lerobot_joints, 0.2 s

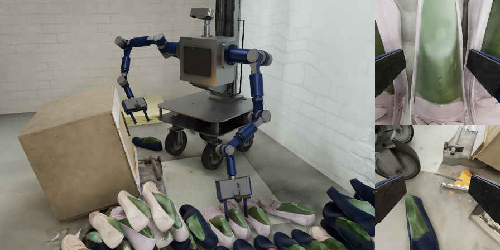R joints -36 15 -21 -98 -17 -29 53, 232 -360 232, 18 74 -65, 97 -25 -1, 86. L joints -104 -73 116 -58 0 60 -82, 477 574 52, 19 32 -93, 85 -53 -1, 85. Camera 1574 1257 960, -70 -63 -34, -67 74 0
{"right_j1.pos": -35.7, "right_j2.pos": 14.7, "right_j3.pos": -21.4, "right_j4.pos": -97.8, "right_j5.pos": -16.7, "right_j6.pos": -28.9, "right_j7.pos": 53.2, "right_grip.pos": 100, "left_j1.pos": -104.2, "left_j2.pos": -72.8, "left_j3.pos": 116.2, "left_j4.pos": -57.6, "left_j5.pos": 0.4, "left_j6.pos": 60.3, "left_j7.pos": -81.7, "left_grip.pos": 99}

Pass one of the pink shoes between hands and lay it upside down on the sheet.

{"right_j1.pos": -35.7, "right_j2.pos": 14.7, "right_j3.pos": -21.4, "right_j4.pos": -97.8, "right_j5.pos": -16.7, "right_j6.pos": -28.9, "right_j7.pos": 53.2, "right_grip.pos": 100, "left_j1.pos": -105.4, "left_j2.pos": -74.1, "left_j3.pos": 116.6, "left_j4.pos": -53.0, "left_j5.pos": 0.9, "left_j6.pos": 57.6, "left_j7.pos": -82.6, "left_grip.pos": 99}
